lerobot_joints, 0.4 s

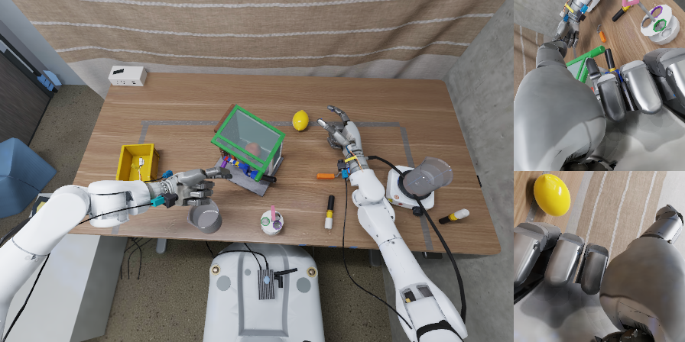R joints -47 -29 -21 -73 36 15 -1, 673 -196 154, 49 87 4, -79 43 43, 96, tips -68 -109 236, -69 -225 235, -26 -143 137, -5 -145 133, 14 -152 126. L joints 59 71 3 -128 -117 50 27, 422 94 243, 3 -100 2, 17 -2 -98, 33, tips -61 148 217, -60 190 218, -29 154 120, -8 155 117, 11 162 110. Camera 146 2 863, 42 2 -91, 2 -100 -2
{"right_j1.pos": -47.2, "right_j2.pos": -29.2, "right_j3.pos": -21.5, "right_j4.pos": -73.2, "right_j5.pos": 35.9, "right_j6.pos": 14.5, "right_j7.pos": -0.8, "right_grip.pos": 100, "right_thumb_x.pos": -68.2, "right_thumb_y.pos": -109.3, "right_thumb_z.pos": 235.7, "right_index_x.pos": -69.2, "right_index_y.pos": -224.6, "right_index_z.pos": 234.7, "right_middle_x.pos": -25.7, "right_middle_y.pos": -143.5, "right_middle_z.pos": 137.5, "right_ring_x.pos": -4.9, "right_ring_y.pos": -145.4, "right_ring_z.pos": 133.5, "right_little_x.pos": 14.4, "right_little_y.pos": -152.1, "right_little_z.pos": 125.5, "left_j1.pos": 59.4, "left_j2.pos": 70.7, "left_j3.pos": 2.8, "left_j4.pos": -128.5, "left_j5.pos": -117.5, "left_j6.pos": 49.6, "left_j7.pos": 26.9, "left_grip.pos": 34, "left_thumb_x.pos": -61.0, "left_thumb_y.pos": 147.7, "left_thumb_z.pos": 217.3, "left_index_x.pos": -60.0, "left_index_y.pos": 190.5, "left_index_z.pos": 218.5, "left_middle_x.pos": -29.0, "left_middle_y.pos": 153.7, "left_middle_z.pos": 120.4, "left_ring_x.pos": -8.1, "left_ring_y.pos": 155.3, "left_ring_z.pos": 117.4, "left_little_x.pos": 11.5, "left_little_y.pos": 161.5, "left_little_z.pos": 109.9}

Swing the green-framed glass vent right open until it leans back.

{"right_j1.pos": -47.2, "right_j2.pos": -29.2, "right_j3.pos": -21.5, "right_j4.pos": -73.2, "right_j5.pos": 35.9, "right_j6.pos": 14.5, "right_j7.pos": -0.8, "right_grip.pos": 100, "right_thumb_x.pos": -68.2, "right_thumb_y.pos": -109.3, "right_thumb_z.pos": 235.7, "right_index_x.pos": -69.2, "right_index_y.pos": -224.6, "right_index_z.pos": 234.7, "right_middle_x.pos": -25.7, "right_middle_y.pos": -143.5, "right_middle_z.pos": 137.5, "right_ring_x.pos": -4.9, "right_ring_y.pos": -145.4, "right_ring_z.pos": 133.5, "right_little_x.pos": 14.4, "right_little_y.pos": -152.1, "right_little_z.pos": 125.5, "left_j1.pos": 40.3, "left_j2.pos": 62.5, "left_j3.pos": 23.3, "left_j4.pos": -124.9, "left_j5.pos": -118.3, "left_j6.pos": 56.9, "left_j7.pos": 38.2, "left_grip.pos": 37, "left_thumb_x.pos": -60.9, "left_thumb_y.pos": 147.9, "left_thumb_z.pos": 217.3, "left_index_x.pos": -60.0, "left_index_y.pos": 190.3, "left_index_z.pos": 218.4, "left_middle_x.pos": -29.0, "left_middle_y.pos": 153.7, "left_middle_z.pos": 120.4, "left_ring_x.pos": -8.1, "left_ring_y.pos": 155.3, "left_ring_z.pos": 117.4, "left_little_x.pos": 11.5, "left_little_y.pos": 161.5, "left_little_z.pos": 109.9}
